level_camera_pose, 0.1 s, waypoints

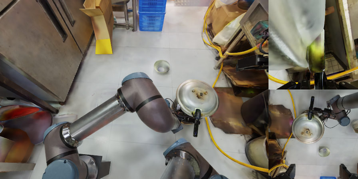R 369 335 258, 6 88 47, -100 2 9, 87. L 413 906 225, 95 2 -32, -7 -96 -27, 26. Camera 1209, -3 87 49, 100 4 0
R592584314506588547400502509087 L603726306595502468493404473026

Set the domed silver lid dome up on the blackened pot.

L604739304595502467493404473000
